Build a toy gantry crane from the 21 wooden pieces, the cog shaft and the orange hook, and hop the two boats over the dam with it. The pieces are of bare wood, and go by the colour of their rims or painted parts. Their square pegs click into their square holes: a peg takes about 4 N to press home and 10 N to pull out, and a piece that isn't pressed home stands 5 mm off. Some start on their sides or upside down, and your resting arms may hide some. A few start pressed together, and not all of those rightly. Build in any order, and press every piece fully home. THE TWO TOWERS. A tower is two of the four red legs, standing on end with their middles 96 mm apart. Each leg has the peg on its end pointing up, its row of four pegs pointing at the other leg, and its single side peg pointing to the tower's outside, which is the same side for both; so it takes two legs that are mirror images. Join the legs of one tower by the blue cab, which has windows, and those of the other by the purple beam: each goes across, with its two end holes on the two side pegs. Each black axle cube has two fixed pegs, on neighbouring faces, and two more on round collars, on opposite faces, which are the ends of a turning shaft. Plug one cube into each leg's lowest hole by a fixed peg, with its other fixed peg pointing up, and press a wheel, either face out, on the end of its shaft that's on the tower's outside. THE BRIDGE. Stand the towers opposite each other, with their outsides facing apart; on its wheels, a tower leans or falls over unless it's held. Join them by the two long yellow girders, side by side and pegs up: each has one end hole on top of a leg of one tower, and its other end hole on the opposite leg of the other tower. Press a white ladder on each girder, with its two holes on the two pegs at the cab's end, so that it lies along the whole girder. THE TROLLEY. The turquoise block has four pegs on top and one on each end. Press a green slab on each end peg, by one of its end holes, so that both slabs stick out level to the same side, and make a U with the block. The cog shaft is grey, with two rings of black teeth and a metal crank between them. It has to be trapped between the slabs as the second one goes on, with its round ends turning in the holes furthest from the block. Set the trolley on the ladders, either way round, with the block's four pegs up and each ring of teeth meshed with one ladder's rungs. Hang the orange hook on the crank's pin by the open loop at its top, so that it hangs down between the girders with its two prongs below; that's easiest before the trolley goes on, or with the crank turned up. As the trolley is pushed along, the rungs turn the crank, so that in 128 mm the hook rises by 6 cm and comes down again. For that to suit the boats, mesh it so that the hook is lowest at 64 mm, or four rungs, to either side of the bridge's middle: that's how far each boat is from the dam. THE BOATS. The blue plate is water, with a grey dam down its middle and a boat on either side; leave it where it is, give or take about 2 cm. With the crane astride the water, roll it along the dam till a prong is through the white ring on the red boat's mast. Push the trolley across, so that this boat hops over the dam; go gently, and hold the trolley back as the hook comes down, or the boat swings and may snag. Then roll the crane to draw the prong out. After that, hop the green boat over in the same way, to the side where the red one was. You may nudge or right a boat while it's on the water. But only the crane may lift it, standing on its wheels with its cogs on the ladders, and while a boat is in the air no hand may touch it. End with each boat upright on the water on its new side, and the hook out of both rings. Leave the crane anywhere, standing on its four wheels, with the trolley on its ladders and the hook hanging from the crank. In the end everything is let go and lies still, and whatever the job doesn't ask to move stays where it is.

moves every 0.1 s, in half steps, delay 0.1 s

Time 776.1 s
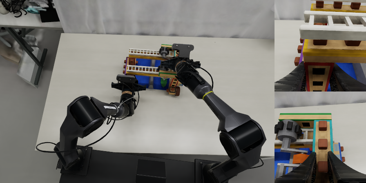C567 R550686368508571570600498491015 L497712362508539592600500491032

R466502506
R466502506
R466502506
R466502506
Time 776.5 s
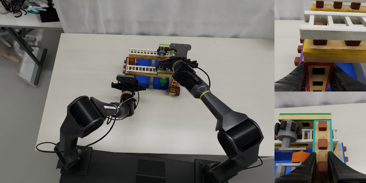C567 R547686368508571570600498491015 L497712362508539592600500492032

R466502506
R466502506
R466502506
R466502506
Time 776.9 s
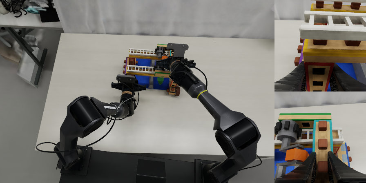C567 R545686368508570570600498491015 L497712362508539592600500492032

R466502506
R468502506
R468502506
R471502507
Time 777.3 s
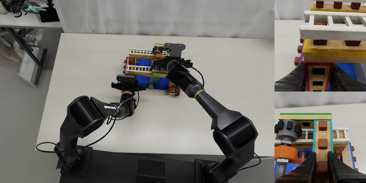C567 R542686369507570571600498491015 L497712362508539592600500492032

R471502507
R473502507
R474502505
R476502505
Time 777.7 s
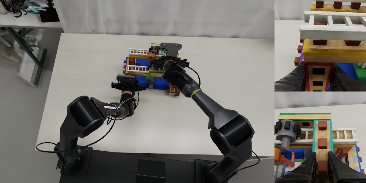C567 R537686369506570571600499493015 L497712362508539592600500491032

R481502506
R483502506
R483502506
R483502506
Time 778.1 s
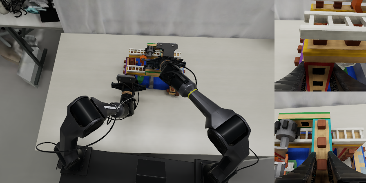C567 R534686369505570571600499493015 L497712362508539592600500491032

R485502508
R483502508
R481502506
R481502506
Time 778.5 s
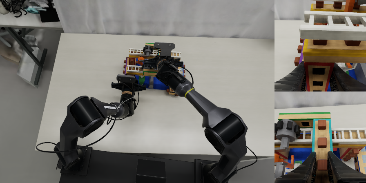C567 R531686370506570571600499493015 L497712362508539592600500491032

R483500506
R483500506
R481502506
R483502506
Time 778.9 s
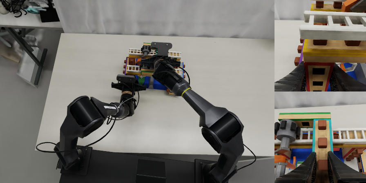C567 R529686370506570571600498493015 L497712362508539592600500491032

R483502506
R484502504
R486502504
R488502503
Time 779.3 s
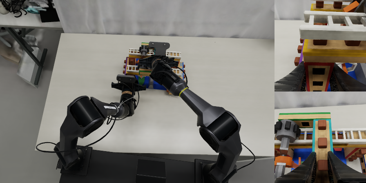C567 R527686370506570571600498493015 L497712362508539592600500491032

R491500505
R493500505
R493502505
R493502505
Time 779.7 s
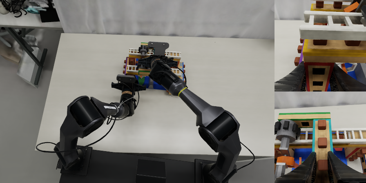C567 R526686370507570571600498492015 L497712362508539592600501491032

R493502505
R494502503
hold
hold
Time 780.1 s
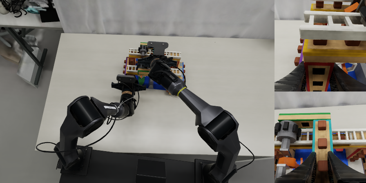C567 R526686371507570571600499492015 L497712362508539592600501491032

hold
R500500502 L500498504
R502500504500500502500 L501498506
R503500512 L504498514
R506500519 L504498522
R505500526 L505498530
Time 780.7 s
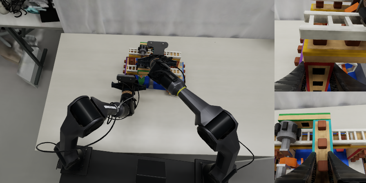C567 R525686372506570571600499492015 L497712363507539592600501492032

R507500527 L505498530
R507500523 L505498526
R506500515 L504500518
R506500515 L504498518
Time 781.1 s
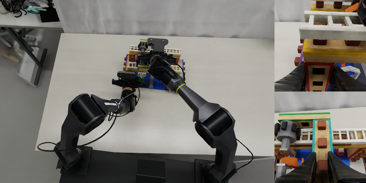C567 R526686375506570571600500492015 L497712367507539592600501492032

R508500517 L504500518
R508500517 L504500520
R510500515 L504500518
R509500511 L504500514
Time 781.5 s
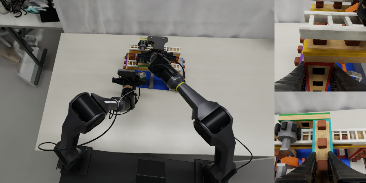C567 R526686378505570571600500492015 L497712369507539592600501492032

R509502507 L503500510
R508502503 L503500506
R508500501 L502500504
R508500501 L502500504
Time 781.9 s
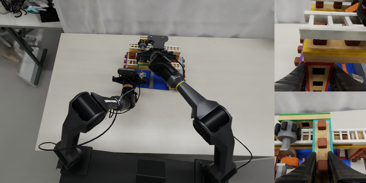C567 R526686379505570571600500493015 L497712370507539592600501492032

R508500501 L502500504
R508500501 L502500504
R506500501
R506500501
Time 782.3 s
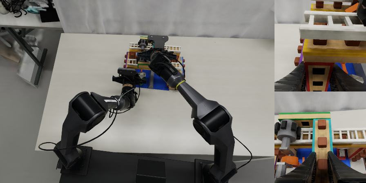C567 R526686379505570571600500493015 L497712371507539592600501492032

R506500501
R504500500
R504500500
R504500500
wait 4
R502500500500502500519 L500498498
R502500500500502500519 L500498500
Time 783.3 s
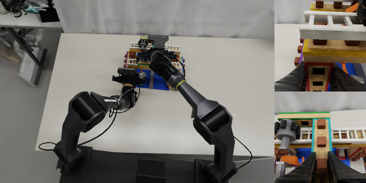C567 R527686379506570571600500492024 L497712371507539592600500492032

R500500500502500500509 L500498500500498500521
R494500501 L500498500500498500521
R494500501 L498498500500498498517
R492500499 L496500500
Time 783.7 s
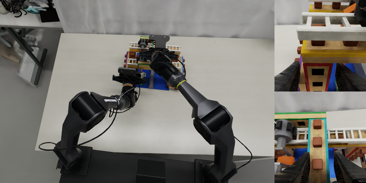C567 R527686379507570571600499491033 L498712371508539592600503491051

R494500499 L496500498499496494500
R494502499
R496500498
L496500500
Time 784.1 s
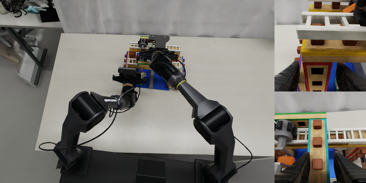C567 R527686379506570571600499492033 L498712371508539592600502491051

L496500500
hold
hold
R499482492 L495490476
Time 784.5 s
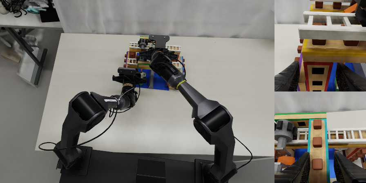C567 R527686379506570571600499492033 L497712371507539592600501492051

R500462484 L495482454
R499446478 L497472436
R499432476 L498466428
R530438480500502502500 L493458436500504496500
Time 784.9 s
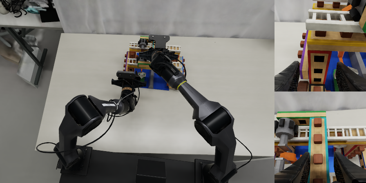C567 R527682376507571570600499492033 L497709362507539592600499493051

R559452485498502500500 L490452449497506490500
R579466489496504500500 L489450457494508487500
R593478487494504499500 L486452481490514483500
R593480485494504499500 L482452502488520481500
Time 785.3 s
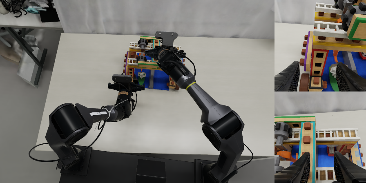C567 R537676373508573568600498490033 L495700355513540591599491490051

R587480484496502498500 L478450517488520481500
R582478481498502500500 L463448514488520485500
R580478477498502502500 L452450505487520489500
R578480475498502502500 L442452501487520493500
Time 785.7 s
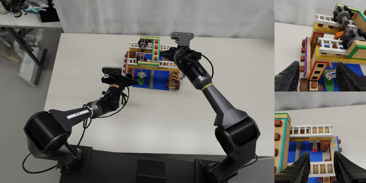C567 R551674369510575565599497489033 L488690359526544586596478483051

R555482484 L459468497492516497500
R552484482500502502500 L454480485490512503500
R558486475 L441484479489510507500
R571486468500502502500 L427482474487508512500
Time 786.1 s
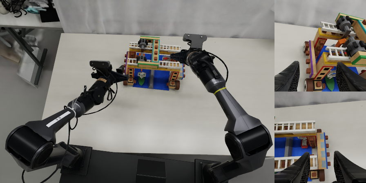C567 R561673364510577563599497487033 L479684358532548582594474479051

R552484478 L445488480491506511500
R550486476500502502500 L447496474489504513500
R555488470 L436498469488500516500
R566490460500504502500 L423498462486498518500
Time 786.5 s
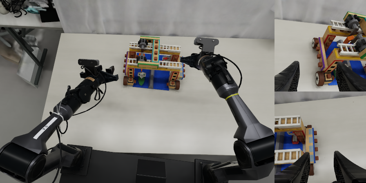C567 R571673359511578562599497486033 L469682354531553579595477479051

R549488472 L442502470489498513500
R545488469 L442506466488496516500
R548492462502502502500 L435510463486494516500
R557494453 L423510457484492518500
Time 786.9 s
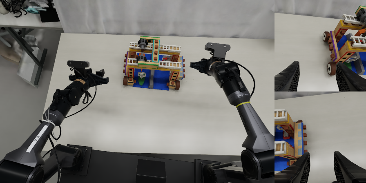C567 R579673352512579560599497484033 L459681349524560576597482483051

R545492467 L442510466488494516500
R540494465504504502500 L443510462488492516500
R543496457504504502500 L435512457486490518500
R550498448502506502500 L424512448484486518500
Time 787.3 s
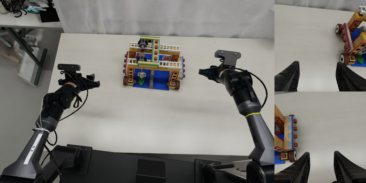C567 R586674345513579560598497483033 L450681344517565574599487489051

R538496463 L443512460485490514500
R534498460 L445512456485488514500
R535502452506504501500 L438512451483484514500
R542506441506506501500 L427512442482482518500
